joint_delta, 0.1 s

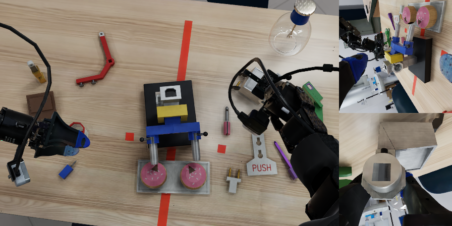R joints 51 27 -77 39 -75 24 17, 434 -215 55, 53 -4 -85, 43 88 22, 18. L joints -21 -55 38 64 53 26 -86, 219 165 164, -7 -91 -41, 2 41 -91, 91. Camera 60 -25 895, 32 4 -95, 12 -99 0

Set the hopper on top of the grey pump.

R517551505593503547509486 L500500500500500500500499
